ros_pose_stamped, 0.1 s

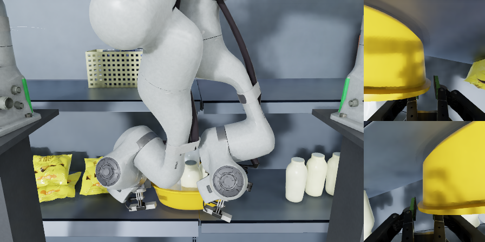R 327 -149 88, 88 -16 -46, 29 93 24, 33. L 373 114 87, 87 -20 -45, 10 97 -24, 34. Camera -573 -1 565, 96 1 -29, 1 -100 0
right_pose: {position: {x: 0.3267, y: -0.1490, z: 0.0877}, orientation: {x: 0.188, y: 0.832, z: 0.024, w: 0.520}}
right_gripper: {position: 0.0332}
left_pose: {position: {x: 0.3735, y: 0.1139, z: 0.0870}, orientation: {x: -0.019, y: 0.852, z: -0.131, w: 0.506}}
left_gripper: {position: 0.0336}

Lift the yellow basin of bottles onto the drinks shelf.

right_pose: {position: {x: 0.3268, y: -0.1490, z: 0.0877}, orientation: {x: 0.188, y: 0.832, z: 0.024, w: 0.520}}
right_gripper: {position: 0.0301}
left_pose: {position: {x: 0.3734, y: 0.1136, z: 0.0873}, orientation: {x: -0.019, y: 0.852, z: -0.131, w: 0.506}}
left_gripper: {position: 0.0300}
